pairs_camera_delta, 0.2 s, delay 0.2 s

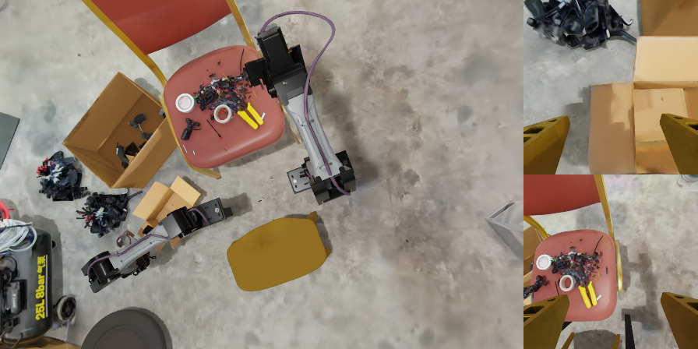R 28 -302 953, -15 -45 88, 94 -34 -2, 93. L -534 282 1582, -30 -38 88, 59 -80 -14, 94. Camera 1659, -16 -6 -99

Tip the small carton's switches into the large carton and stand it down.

done
